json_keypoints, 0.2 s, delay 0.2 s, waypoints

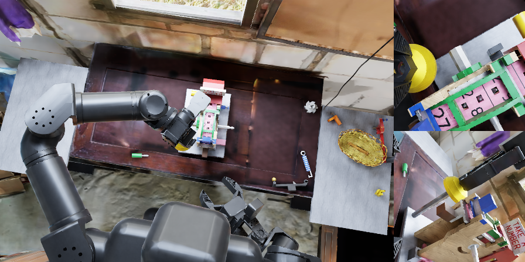R 221 -39 151, 66 72 -22, 57 -66 -49, 94. L 342 74 196, 0 0 -100, -47 -88 0, 32. Camera 148 -8 1376, 19 3 -98, 16 -99 0
{"right": {"points": [141.9, -126.0, 177.3, 188.3, -1.5, 178.7, 253.0, -77.5, 122.9]}, "left": {"points": [341.4, 74.3, 315.7, 329.5, 51.3, 195.7, 353.7, 97.2, 195.7]}}

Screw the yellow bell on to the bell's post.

{"right": {"points": [141.7, -126.2, 177.1, 188.2, -1.8, 178.4, 252.7, -77.5, 122.7]}, "left": {"points": [341.0, 74.5, 308.8, 328.8, 52.9, 188.8, 351.6, 96.1, 188.7]}}
